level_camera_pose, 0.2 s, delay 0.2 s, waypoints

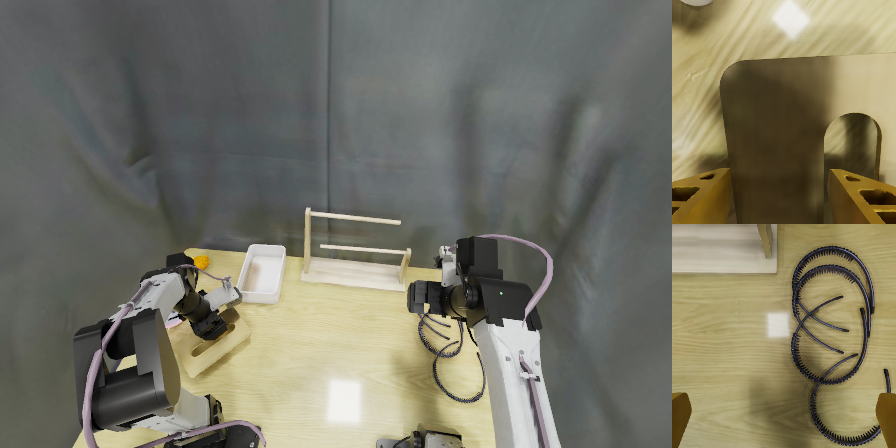R 246 568 311, 4 88 47, 100 0 -9, 94. L -295 760 340, 17 98 10, 65 -3 -76, 46. Camera 808, 3 73 68, 100 -3 0
R561642328504588547600500491094 L426690335517598510565497424046

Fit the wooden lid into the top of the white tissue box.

L425688337516598513565500424001
